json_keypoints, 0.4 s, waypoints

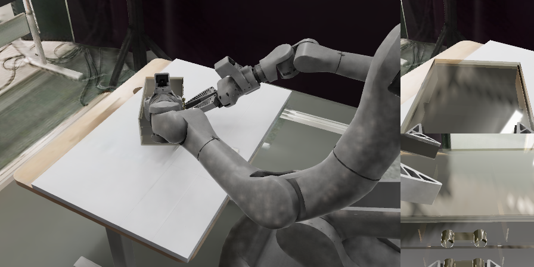R 569 -136 55, 74 42 -53, 49 -87 0, 33. L 619 -66 117, 51 -73 -45, -82 -58 0, 73. Camera 56 753 811, 36 -68 -64, -88 -48 1
{"right": {"points": [480.2, -186.1, 118.3, 556.1, -112.9, 55.1, 582.1, -159.5, 54.8]}, "left": {"points": [557.6, 21.2, 171.6, 581.5, -92.9, 117.2, 657.1, -39.3, 117.0]}}

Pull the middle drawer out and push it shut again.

{"right": {"points": [461.4, -196.9, 117.7, 538.9, -126.4, 54.6, 561.9, -167.4, 54.5]}, "left": {"points": [557.5, 23.0, 170.2, 581.3, -90.2, 114.0, 656.5, -36.6, 113.8]}}
